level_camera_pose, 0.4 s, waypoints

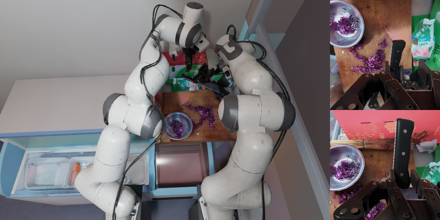R 162 885 729, -71 70 -2, 0 4 100, 31. L 105 782 734, -1 100 -1, 2 1 100, 50. Camera 1136, -2 86 51, 100 2 0
R540721432429570498500504600031 L526696433499600499502501600050

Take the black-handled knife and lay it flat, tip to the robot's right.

R540721432429570497500504600000 L527719432500600500509500600050
